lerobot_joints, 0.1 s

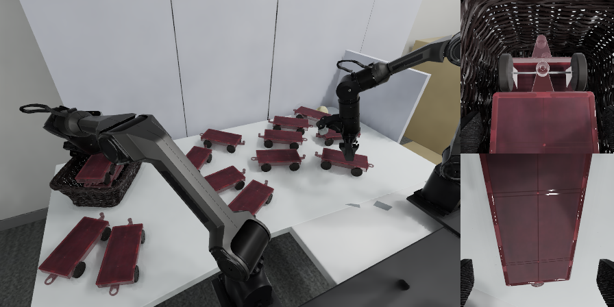R joints 29 101 -59 -12 66 -8, 244 -218 88, -13 -25 -96, 68 -73 10, 95. L joints 34 141 -124 -34 60 71, 531 536 106, 54 -21 -81, -37 -93 0, 95. Camera -229 435 569, 74 -33 -58, -41 -91 0
{"right_j1.pos": 28.5, "right_j2.pos": 101.0, "right_j3.pos": -59.2, "right_j4.pos": -11.9, "right_j5.pos": 66.1, "right_j6.pos": -8.0, "right_grip.pos": 95, "left_j1.pos": 33.7, "left_j2.pos": 140.8, "left_j3.pos": -123.7, "left_j4.pos": -34.4, "left_j5.pos": 59.6, "left_j6.pos": 70.7, "left_grip.pos": 95}

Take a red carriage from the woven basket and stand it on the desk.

{"right_j1.pos": 28.5, "right_j2.pos": 101.0, "right_j3.pos": -59.2, "right_j4.pos": -11.9, "right_j5.pos": 66.1, "right_j6.pos": -8.0, "right_grip.pos": 94, "left_j1.pos": 33.3, "left_j2.pos": 142.4, "left_j3.pos": -122.3, "left_j4.pos": -35.8, "left_j5.pos": 57.0, "left_j6.pos": 72.4, "left_grip.pos": 94}
